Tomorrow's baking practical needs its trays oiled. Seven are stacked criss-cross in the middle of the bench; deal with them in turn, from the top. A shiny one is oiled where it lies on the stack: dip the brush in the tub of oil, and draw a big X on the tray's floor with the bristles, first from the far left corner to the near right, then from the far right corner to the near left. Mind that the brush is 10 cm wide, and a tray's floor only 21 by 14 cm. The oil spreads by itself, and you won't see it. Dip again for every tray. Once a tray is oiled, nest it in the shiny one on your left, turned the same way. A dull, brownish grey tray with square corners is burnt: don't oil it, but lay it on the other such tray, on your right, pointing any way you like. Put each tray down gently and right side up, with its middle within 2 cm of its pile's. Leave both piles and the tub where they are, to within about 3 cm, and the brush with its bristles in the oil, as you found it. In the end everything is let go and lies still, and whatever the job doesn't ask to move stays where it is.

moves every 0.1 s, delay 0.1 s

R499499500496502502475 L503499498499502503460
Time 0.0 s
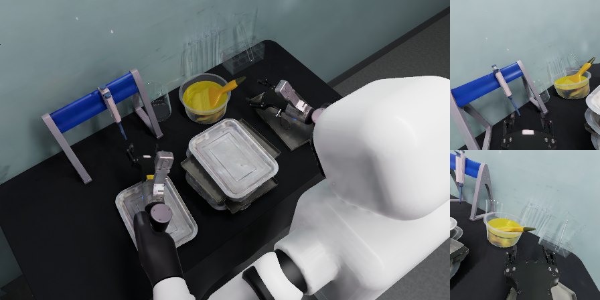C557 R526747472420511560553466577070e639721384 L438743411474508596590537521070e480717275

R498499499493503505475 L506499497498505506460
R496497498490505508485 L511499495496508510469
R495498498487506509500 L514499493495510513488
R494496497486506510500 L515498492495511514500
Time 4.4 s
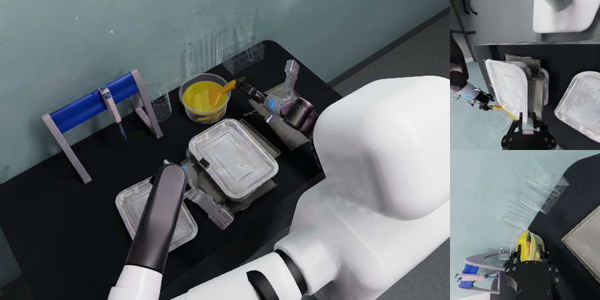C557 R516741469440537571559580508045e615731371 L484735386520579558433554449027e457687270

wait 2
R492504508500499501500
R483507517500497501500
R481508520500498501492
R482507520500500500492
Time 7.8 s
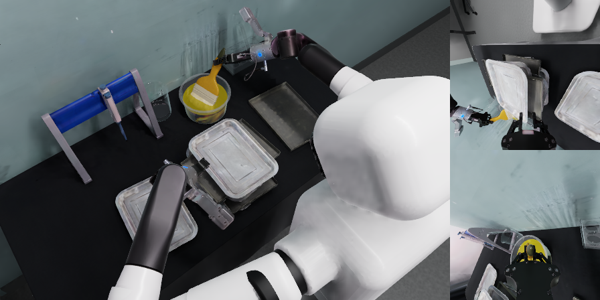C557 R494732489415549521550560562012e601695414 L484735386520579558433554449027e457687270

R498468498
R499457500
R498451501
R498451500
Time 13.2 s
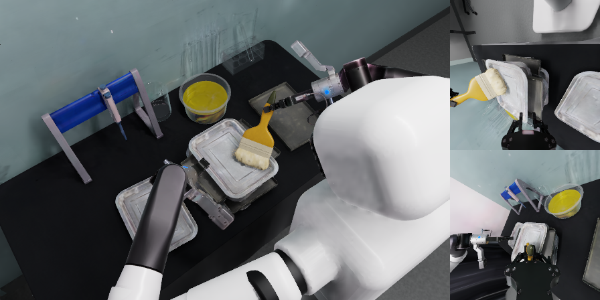C557 R532713422412547495533567567012e664682400 L484735386520579558433554449027e457687270

R490479518
R480477528
R477485531
R476493531
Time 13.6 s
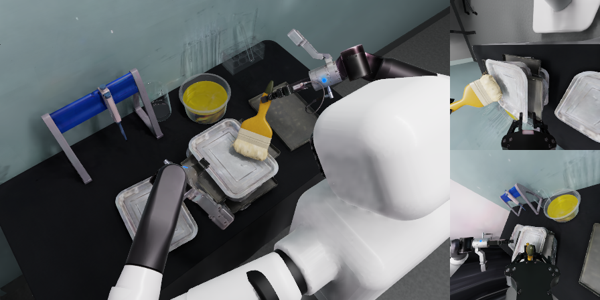C557 R528708429413549495534567567012e659685402 L484735386520579558433554449027e457687270

R484494520
R485500519
R482508524
R480509526
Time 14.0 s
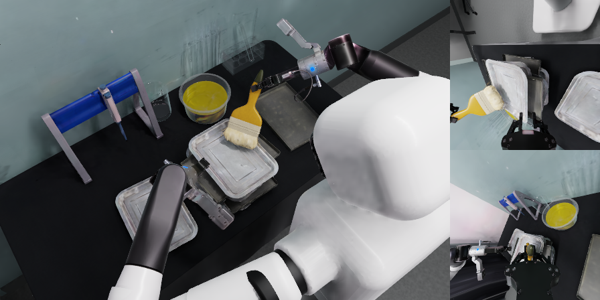C557 R522708439413549496534566567012e649691407 L484735386520579558433554449027e457687270

R485511516
R491516509
R497513494e502497500
R500506483e509494499
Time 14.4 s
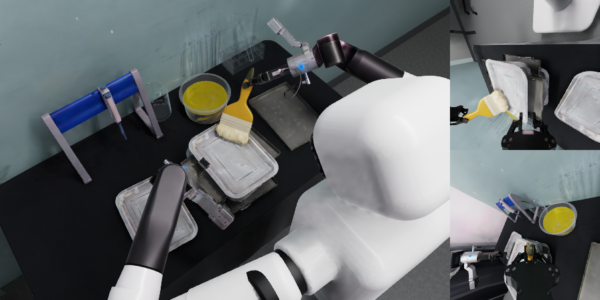C557 R516712444412548496533567567012e643695409 L484735386520579558433554449027e457687270

R502503471
R502503466
R502503468
R502503469
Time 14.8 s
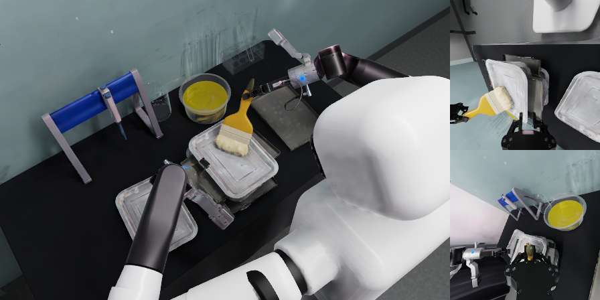C557 R516713433412548496533567567012e648693407 L484735386520579558433554449027e457687270

R502502466
R502502468
R502503469
R502502469
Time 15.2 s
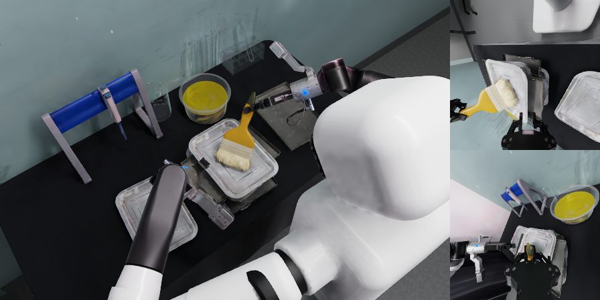C557 R517713421412548496533567567012e651693405 L484735386520579558433554449027e457687270

R502502474
R501503482
R501503487
R501487496
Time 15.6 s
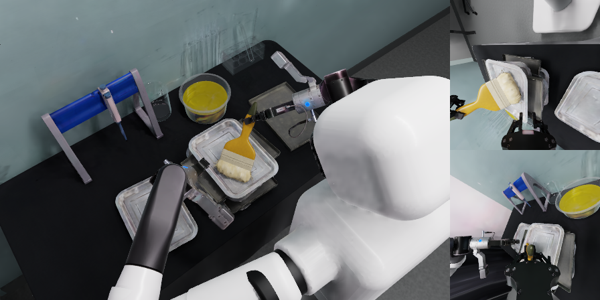C557 R517713412412548496533567567012e653693403 L484735386520579558433554449027e457687270

R501472505
R499476508
R499490505
hold
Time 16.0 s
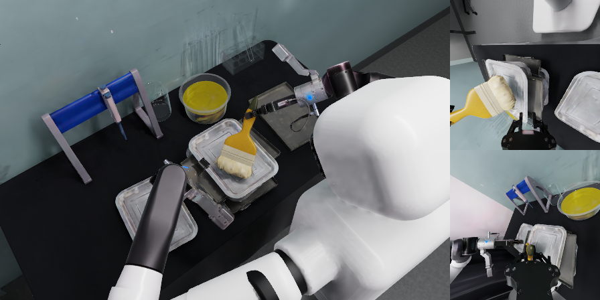C557 R518706412412548495533567566012e653691405 L484735386520579558433554449027e457687270

hold
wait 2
R500500516499506500490 L504505503
R499498531499512500490 L508510505
R499498523500508500490 L506508503
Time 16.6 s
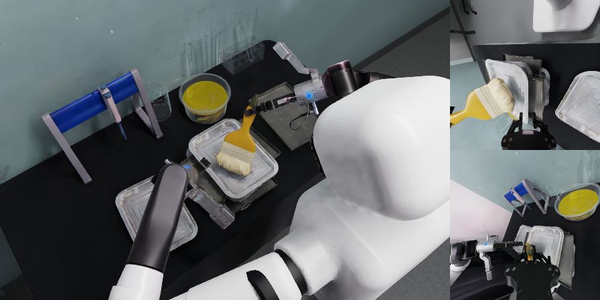C557 R518706416412548500537567564012e652691405 L485736387520579558432554450027e457688271

R499497522500508501490 L505509503
R498498531500512501490 L504511505
R499499528500511501490 L505510504
R498499527500511501490 L506513504
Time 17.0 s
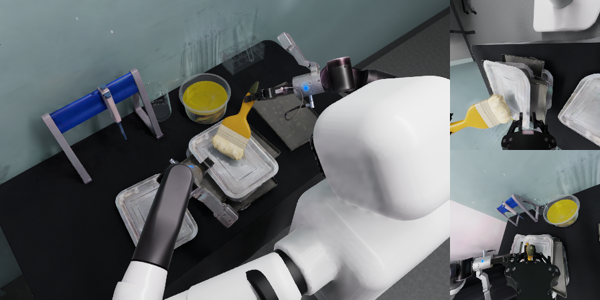C557 R517706427413548513546568558012e651693405 L487739389520579558432554450027e458691274

R497500534499514501490 L508517505
R497499526499510501490 L509515503
R496499525500510501490 L505509501
R496500533500514501490 L502506501
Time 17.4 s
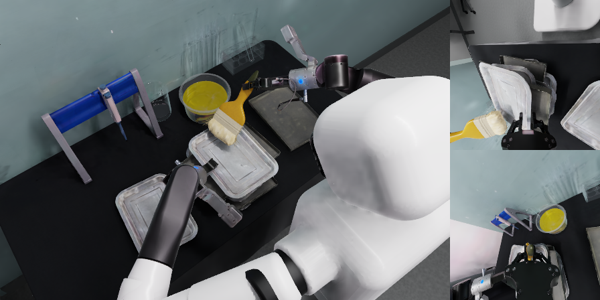C557 R517706439416547527554568549012e648695406 L490744391520579558432554450027e459694276

R496500524500510501490 L501505500
R494500523500510501490 L501504499499500499483
R494500531499514501490 L500503499499500499483
R494499522499510501490 L501502499499500500489
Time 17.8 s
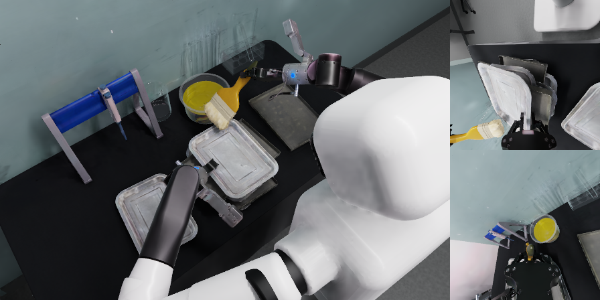C557 R516706452422547542562569538012e642698407 L490745391520579558433554450016e459695276

R493504521500510501490 L500502499499500500489
R493510529500514501490 L500502499499500500489
R493510521499510501490 L500502499499500500490
R491510519499509501490 L501495500501500498490
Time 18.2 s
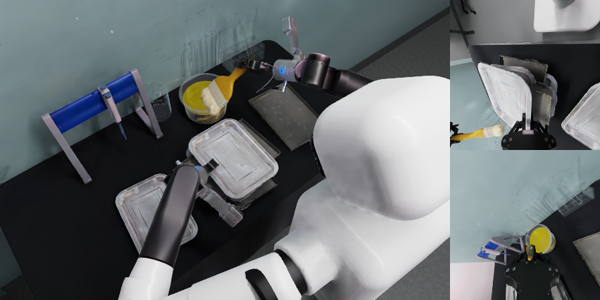C557 R514709462430547555567570526012e633702408 L490745391520579558433554449011e459695276

R491513527500513501490 L501489500503500496490
R491512521500510501490e476511497 L499488500503500496490
R490512520499510501490e473510497 L499482501505500495490
R490514527499514501490 L501475502507500492490
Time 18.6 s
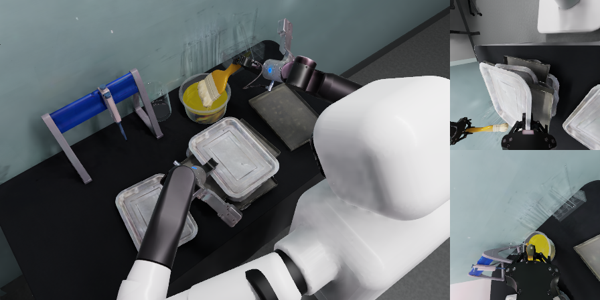C557 R511714472439546565569570515012e625705408 L490742391525576560436559451011e459693274

R490512520499510501490 L499479501505499494490
R492519506499503503490 L499481501504499495490
R498529502500501505490 L501478501506500494490
R502538499499501504490 L499477501506500494490
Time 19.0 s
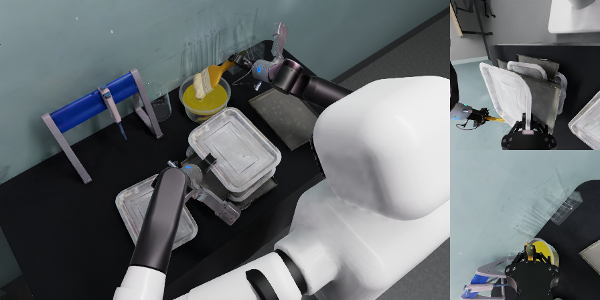C557 R508720479445544571567574507012e617708406 L491734391532569565442569455011e458690270

R502538498498500503490 L486487492503500497490
R501536498499500504490 L473494485
R501537499499500504490 L465499482
R501527498 L477498489
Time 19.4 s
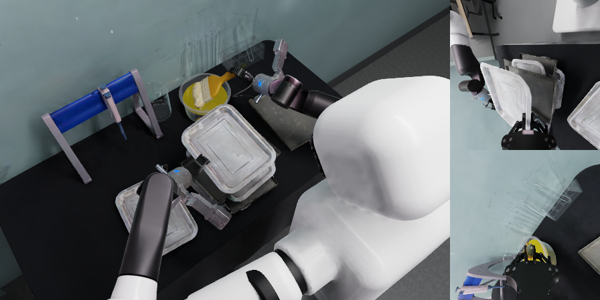C557 R508733479442541571562578506012e619713402 L485730387535565568445573459011e457684265

R501520498499500501490 L477498489
R499516499500500503490 L473497485501501500490
R501522499499500503490 L465498483500501501490
R501516499 L477498489
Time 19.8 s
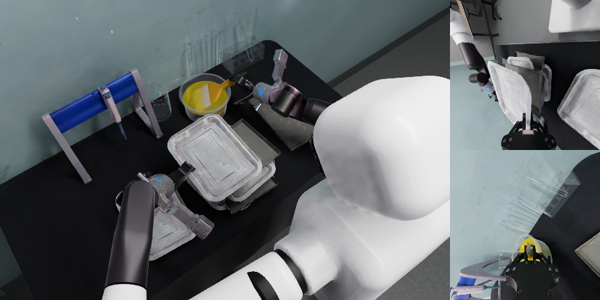C557 R508742479441539570560580506012e620715399 L475729381536565567445573460010e457678259

R501508500499501500514 L477498490500500501492
R499502500500501500506 L472497486501501500492
R499503500 L464498483500501501492
R500503500 L477498489
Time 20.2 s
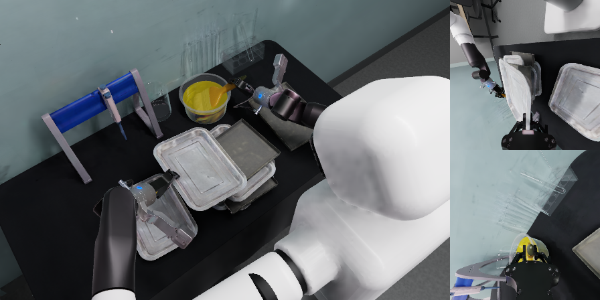C557 R508745478441540570559580504018e619716398 L465729376537565566444573461008e458673257

R500502499500500500520 L477497491
R500502499500500500520 L472496487501501500492
R500502499500500500513 L465497483501501501492
L477497490
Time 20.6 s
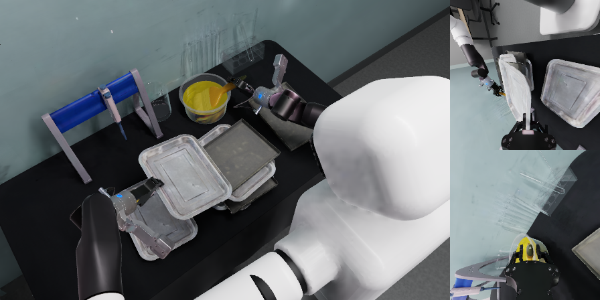C557 R508745479441539570559581504036e619716398 L455729370538565566442572462008e458671256

R502500496 L478502490
R505498494 L474505487501501500492
R506496493 L468507485500501500492
R512493487 L475515490
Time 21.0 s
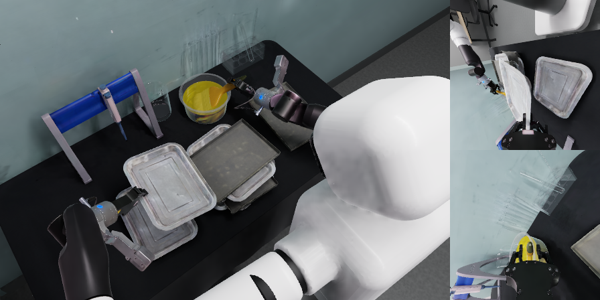C557 R509745477441540570559581504037e621717397 L444732364539566565441572462008e458672256

R516490481 L481523495502500500492
R517490480e522504489 L486527495e497509510
R512494486e515504491 L491519497e497502508
R509497490 L491513499
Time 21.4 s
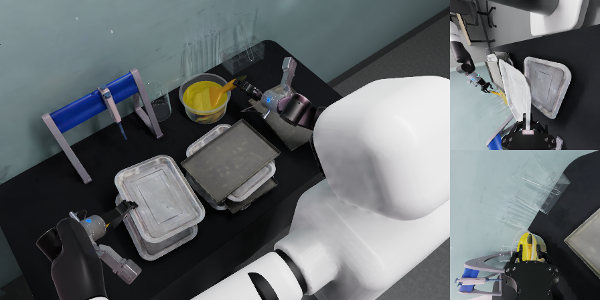C557 R515741470441539570559581505037e627717395 L437742360540565564441572463008e457677259

R508497493 L492512500501501500492
R506497494 L494514499
R505498495 L495509501
R504498496 L495507501
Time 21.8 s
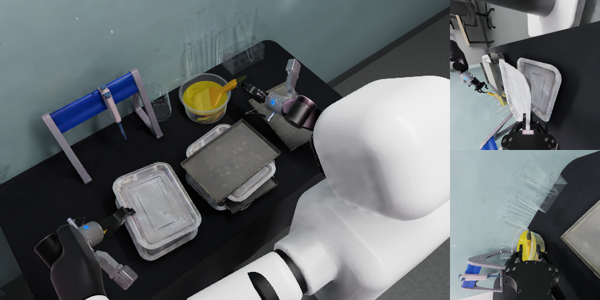C557 R517740467441540570559581504037e631717394 L435748358540566564441572463008e457679262

R503499498 L496505502
R502499499 L497504502e497497504
L497503502e497496504
L496503500
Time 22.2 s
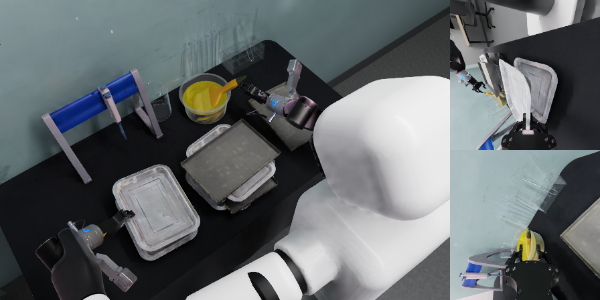C557 R518739467441540570559581504037e632717393 L434752358541565564441572463008e456680263

L495502501
L497501502
L498499503
L499497504
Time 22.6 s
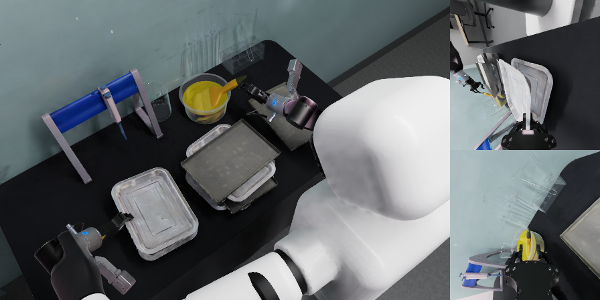C557 R518739467441540570559580504037e632717393 L433754357540566564441572463008e456680264

L500496503
L500496503
L499496503
L499497502
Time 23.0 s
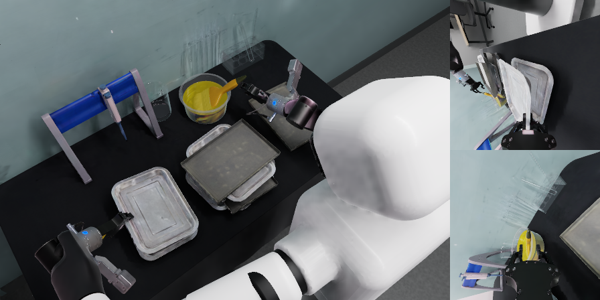C557 R518739467441540570559580504037e632717393 L433754357540565564441572463008e456680264

L499498501
hold
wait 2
R501500494501497496500 L499507501
R503500488501494492500 L499513501500501501492
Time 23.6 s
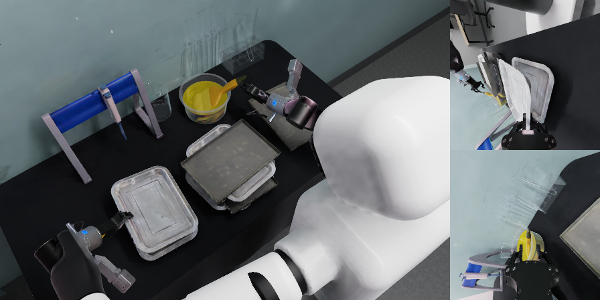C557 R518739466441540570560580505037e632717394 L432754358540565565441572464008e456681265

R504499482502491489500 L500521501
R504497479503489486500 L500524501
R505496477504488485491 L501520501
R505495478504488486491 L501515501
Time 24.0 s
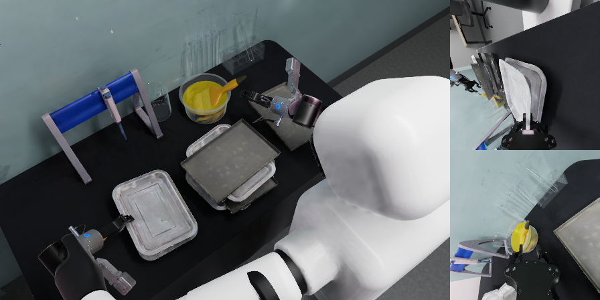C557 R520740459440548564571569513037e636714396 L431760358540565564440572464008e456684267

R505496477504489485494 L501509500499500500514
R504496477503489485500 L501506500499500500506
R503495477503488486500 L496503497
R505495478504488486500 L491502494
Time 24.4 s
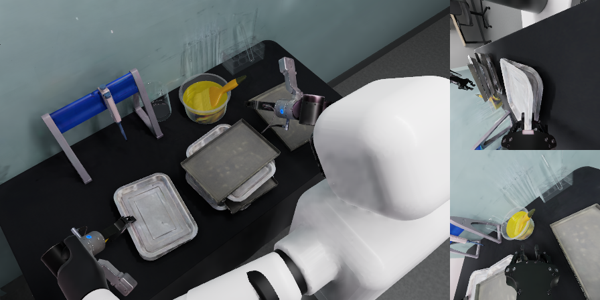C557 R523739449443560556582549531029e639708400 L431764358540566564440572464016e456686269

R505496477504488486500 L485502490
R504496477503489486500 L482502489
R504496477503489485500 L487493493
R503495477503488486500 L494484497
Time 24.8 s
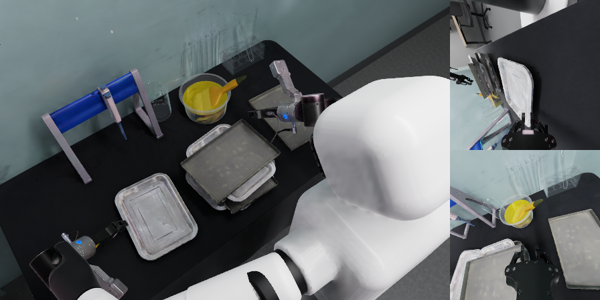C557 R526739439449570550584528546029e639704404 L426763355540565564440572464014e456685271

R501495481502490489500 L503477501e497482487
R500496486502493492500 L508476504e498481485
R500497489502494494500 L511480502
R500498490501495495500e496489510 L509484502
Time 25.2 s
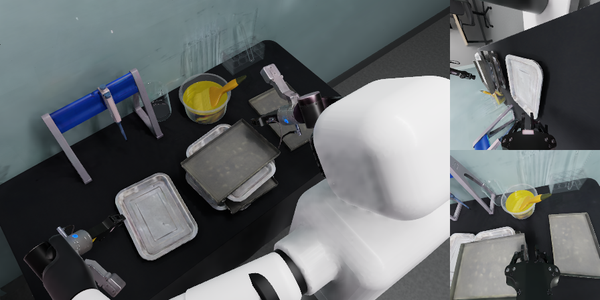C557 R528738432454576546581514557029e636702407 L427754356540565565440572464014e455680268

R500499492501497496500e496487511 L507488501
R500497498501498498500 L505496499
R500498495501497497500 L503501498
R501499493501496495500 L502503497
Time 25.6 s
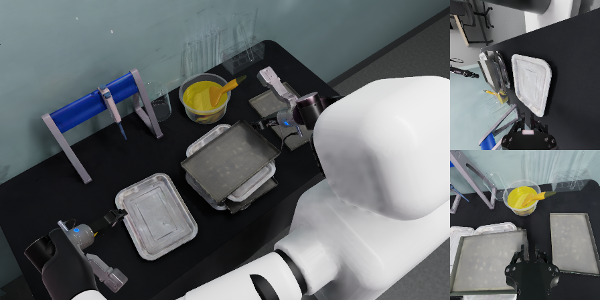C557 R529737430457578545579509561029e635699410 L429749357540565565440572465014e455677265

R500499490501495495500e494487510 L501503498
R500498492501496495500e495477515 L501503498
R500497497501497497500 L501503498
R500496499502497498500 L501503498
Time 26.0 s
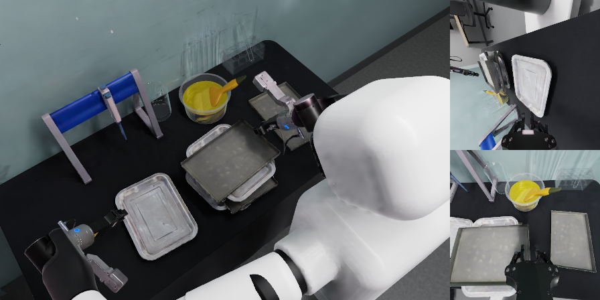C557 R529738426460581543576503565029e633694413 L429749357540565564440572464014e455677265

R501499495501497496500 L501502499e498494500
R501499494501497496500e494476513 Le498494500
R500496501 L498499500
R499497501
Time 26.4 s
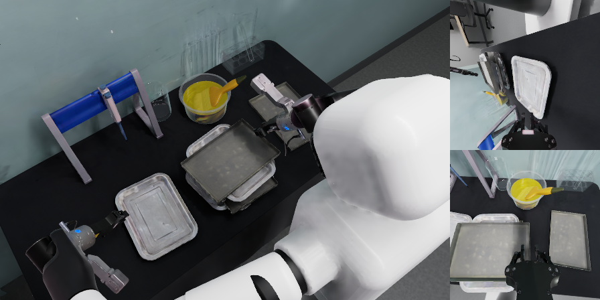C557 R530737425462582543574499567029e631688416 L429750357540566564440571464014e455676265

hold
hold
hold
hold
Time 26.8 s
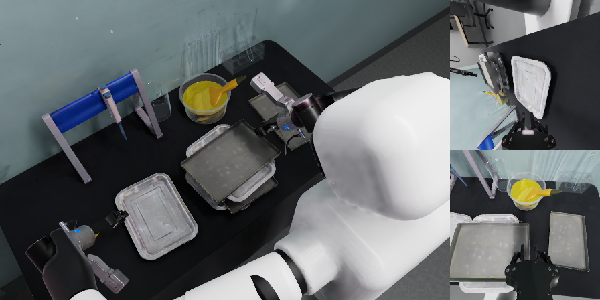C557 R530737425462582544574498568029e631687417 L429750357540566564440571464014e455676265

hold
hold
R500512500499501500494
R501523500499501501494
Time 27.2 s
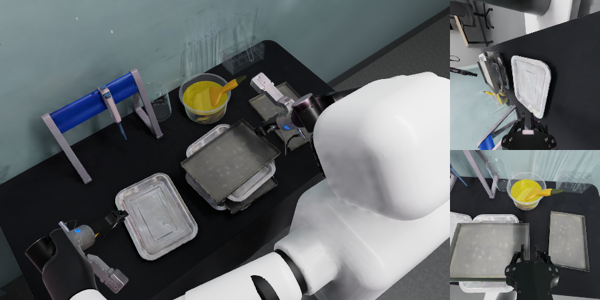C557 R529737425462581544574498568028e631687417 L429750357540566564440571464014e454676265

R503528500499501500490
R504526500499500499493e501499500
R503518500499500499488e499495503
R503509503501501499491
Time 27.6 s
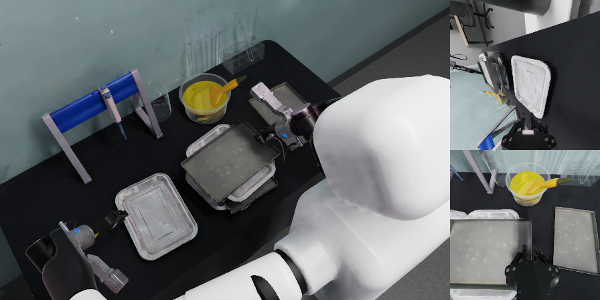C557 R529747424461582542574500568016e632689416 L429750357540566564440571464014e454676265

R501504504501501500485
R501505502500500499490
R501496501
R501488501e498487506
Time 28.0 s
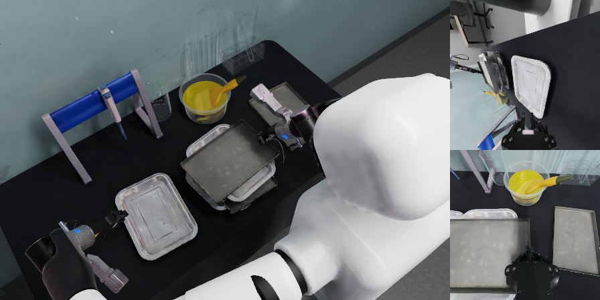C557 R530748425462582543574500567002e632687417 L429750357540566564440571464014e454676265

R500476501e498481508
R498464504
R507476515
R517491526
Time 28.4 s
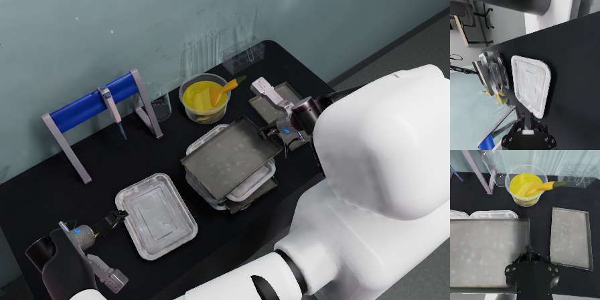C557 R531740424462583542574499568002e633682418 L429750357540566564440571464014e454676265

R524500530
R524499530e528483493
R525500531e527483492
R525499532
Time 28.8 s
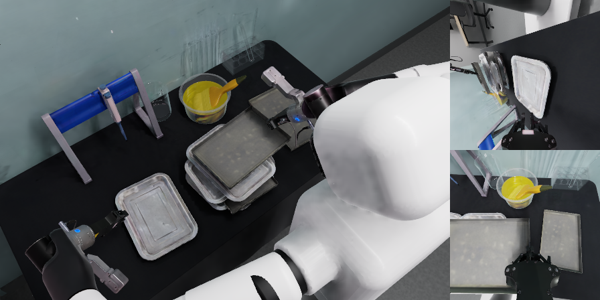C557 R539740434462583541573500568002e643677416 L429750357540566564440571464014e454676265

R525500531
R525501531
R524500530
R525500530
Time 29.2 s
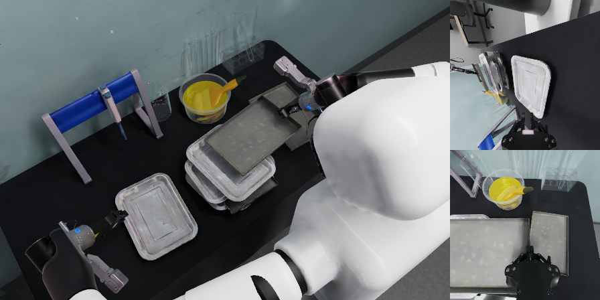C557 R548741445462583542573500568002e652672412 L429750357540566564440571464014e454676265

R525500531
R525500531
R524499530
R525499530
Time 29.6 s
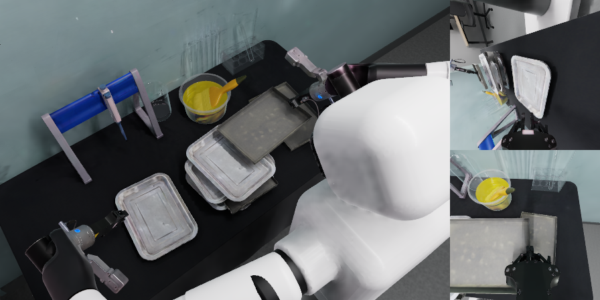C557 R557742456462583542573500568002e658669409 L429750357540566564440571464014e454676265

R524499530
R524504530501502501498
R524508529
R525511527
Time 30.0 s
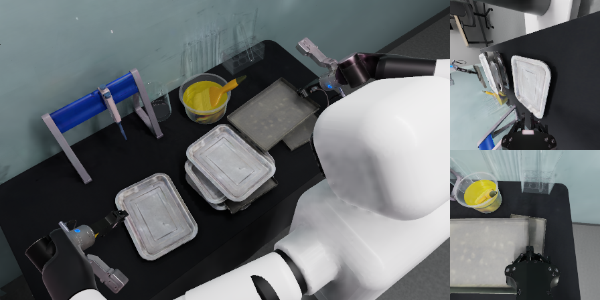C557 R566743467461582542573500568002e661668406 L429750357540566564440571464014e454676265

R523515524
R521518524
R520519521
R512512513
